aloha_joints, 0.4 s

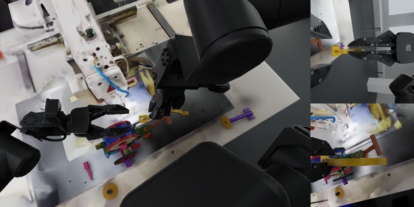R joints 24 -144 -55 -127 47 -56 0, 289 -63 277, 10 26 -96, -93 36 1, 12. L joints -82 61 -99 -111 66 -10 -57, 319 15 254, -35 -92 -19, -93 36 0, 51. Camera 137 14 757, 35 -19 -92, -47 -88 0
[-1.438, 1.069, -1.731, -1.935, 1.151, -0.173, -1.003, 0.47, 0.421, -2.506, -0.951, -2.218, 0.815, -0.970, 0.001, 0.11]

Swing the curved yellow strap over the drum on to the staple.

[-1.437, 1.052, -1.731, -1.959, 1.150, -0.144, -0.965, 0.39, 0.422, -2.510, -0.952, -2.216, 0.814, -0.967, 0.003, 0.00]
